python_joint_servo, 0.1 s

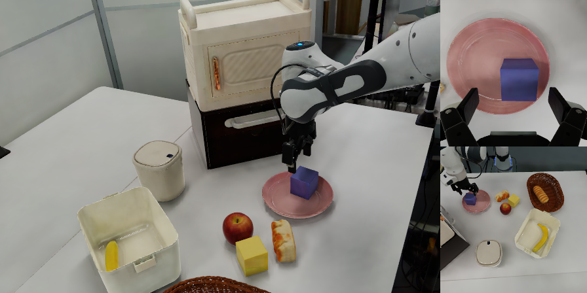R joints -9 7 -10 -116 0 123 -16, 544 -180 107, -2 0 -100, -4 -100 0, 89. Camera 156 702 832, 49 -66 -56, -83 -55 -8
arm.servo_j([-0.151, 0.125, -0.169, -2.017, 0.004, 2.141, -0.286])
arm.gripper.move(0.089)

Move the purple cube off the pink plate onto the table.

arm.servo_j([-0.155, 0.108, -0.173, -2.051, 0.014, 2.180, -0.318])
